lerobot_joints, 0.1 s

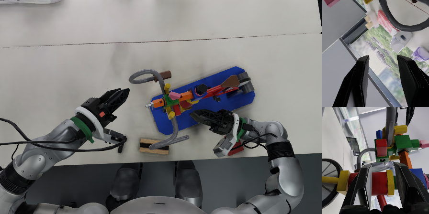R joints -42 -63 47 28 -48 -69 -52, 263 -88 163, 24 95 19, 9 -22 97, 24. L joints -46 92 -16 -31 18 -17 -34, 296 93 268, 71 -58 -41, 13 67 -73, 30. Camera 176 -7 862, 15 2 -99, 3 -100 -1
{"right_j1.pos": -41.7, "right_j2.pos": -62.8, "right_j3.pos": 47.2, "right_j4.pos": 27.9, "right_j5.pos": -47.7, "right_j6.pos": -69.2, "right_j7.pos": -51.9, "right_grip.pos": 29, "left_j1.pos": -46.0, "left_j2.pos": 91.9, "left_j3.pos": -16.1, "left_j4.pos": -31.4, "left_j5.pos": 18.2, "left_j6.pos": -17.2, "left_j7.pos": -34.0, "left_grip.pos": 37}

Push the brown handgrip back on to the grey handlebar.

{"right_j1.pos": -41.7, "right_j2.pos": -62.8, "right_j3.pos": 47.2, "right_j4.pos": 27.9, "right_j5.pos": -47.7, "right_j6.pos": -69.2, "right_j7.pos": -51.9, "right_grip.pos": 28, "left_j1.pos": -51.8, "left_j2.pos": 89.2, "left_j3.pos": -17.2, "left_j4.pos": -30.5, "left_j5.pos": 25.2, "left_j6.pos": -22.6, "left_j7.pos": -33.4, "left_grip.pos": 36}
